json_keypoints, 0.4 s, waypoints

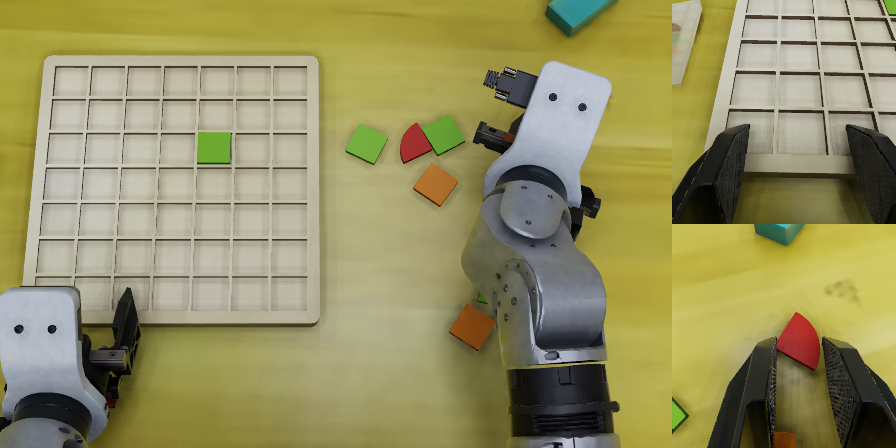R 404 -179 14, 75 -29 -59, -35 -94 1, 23. L 263 164 16, 84 1 -55, 2 -100 1, 53. Camera 100 -19 705, 31 0 -95, 1 -100 0
{"right": {"points": [313.7, -144.1, 85.6, 411.4, -158.3, 13.9, 396.4, -198.8, 14.5]}, "left": {"points": [162.2, 162.7, 81.5, 263.3, 127.4, 16.1, 262.1, 200.6, 15.7]}}

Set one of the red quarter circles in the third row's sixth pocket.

{"right": {"points": [308.8, -128.3, 117.6, 404.9, -134.8, 43.6, 395.4, -170.9, 43.9]}, "left": {"points": [155.5, 161.9, 73.3, 250.3, 125.8, -0.6, 250.4, 199.0, 0.1]}}
